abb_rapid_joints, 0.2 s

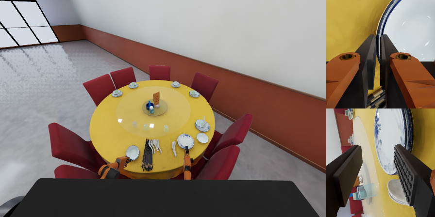R joints 92 -101 -98 -45 42 -32 47, 466 -198 91, 93 -16 -33, -33 5 -94, 35. L joints -68 -94 112 -104 14 55 -95, 391 281 45, 48 -14 -87, 83 -25 50, 4. Torso joints 132. Base. Camera 54 3 958, 73 0 -68, 1 -100 1
T_ROB_R: MoveAbsJ [92.0,-101.3,-97.8,-45.1,42.2,-31.6,47.4], vmax, fine, tool0;
T_ROB_R: g_MoveTo 34.6;
T_ROB_L: MoveAbsJ [-68.0,-93.6,111.8,-104.4,13.7,55.2,-94.6], vmax, fine, tool0;
T_ROB_L: g_MoveTo 3.9;
Set_torso [131.7];
Set_base [0.0,0.0,0.0];

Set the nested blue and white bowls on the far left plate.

T_ROB_R: MoveAbsJ [90.2,-101.9,-97.0,-48.6,42.5,-30.0,45.4], vmax, fine, tool0;
T_ROB_R: g_MoveTo 36.5;
T_ROB_L: MoveAbsJ [-67.5,-93.4,111.8,-105.3,13.7,54.7,-94.5], vmax, fine, tool0;
T_ROB_L: g_MoveTo 0.0;
